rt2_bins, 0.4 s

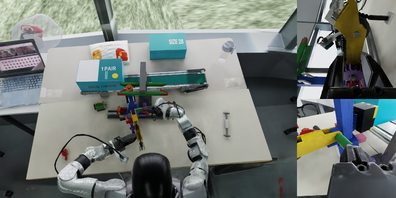R 388 27 112, 33 91 -25, 93 -35 -6, 0. L 248 77 121, 45 -89 -3, -6 1 -100, 24. Camera -30 8 1063, 45 0 -90, -3 -100 -2

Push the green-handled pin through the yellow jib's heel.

0 129 122 128 128 128 129 255 128 128 128 128 129 128 255
